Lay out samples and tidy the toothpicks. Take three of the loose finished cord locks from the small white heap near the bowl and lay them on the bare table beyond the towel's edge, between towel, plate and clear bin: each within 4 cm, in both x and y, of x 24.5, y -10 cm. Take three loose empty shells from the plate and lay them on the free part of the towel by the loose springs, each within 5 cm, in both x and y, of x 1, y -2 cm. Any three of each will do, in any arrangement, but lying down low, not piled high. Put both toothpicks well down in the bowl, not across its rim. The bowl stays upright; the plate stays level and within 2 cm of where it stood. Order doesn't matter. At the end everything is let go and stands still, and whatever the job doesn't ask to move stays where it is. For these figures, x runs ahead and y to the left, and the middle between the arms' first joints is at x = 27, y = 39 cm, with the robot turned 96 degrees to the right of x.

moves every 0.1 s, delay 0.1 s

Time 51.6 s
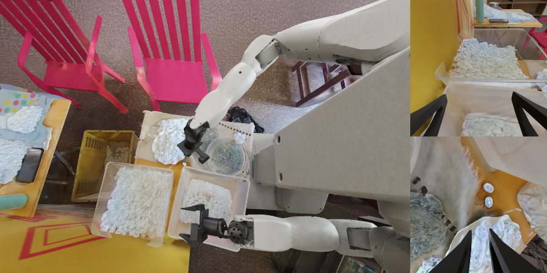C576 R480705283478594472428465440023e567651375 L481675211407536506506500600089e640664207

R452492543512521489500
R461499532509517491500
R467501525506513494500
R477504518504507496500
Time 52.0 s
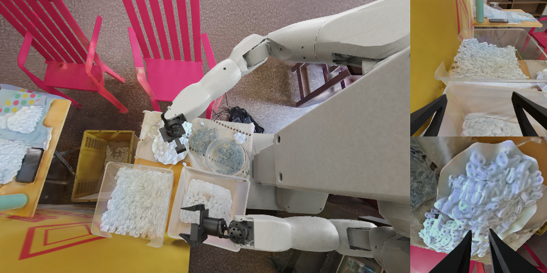C576 R463702300487599493410485459023e556648372 L481675211407536506506500600089e640664207

R484508515502505497500
R491510509
R495511505
R498510501
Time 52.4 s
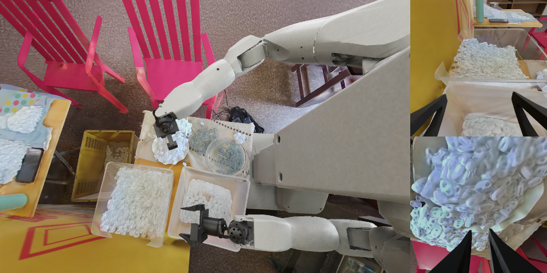C576 R458705305490599497407490464023e552647370 L481675211407536506506500600089e640664207

R500508499
R501505499
R500502499e498497502
Re497497502
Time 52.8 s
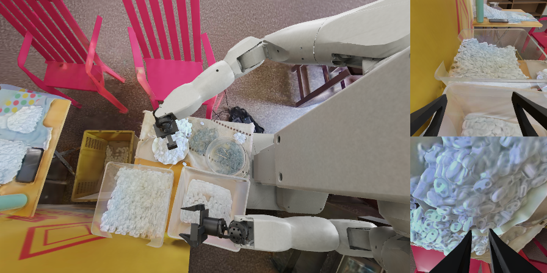C576 R457708305490599496407489464023e552648369 L481675211407536506506500600089e640664207

hold
R499498502
R498498502
hold
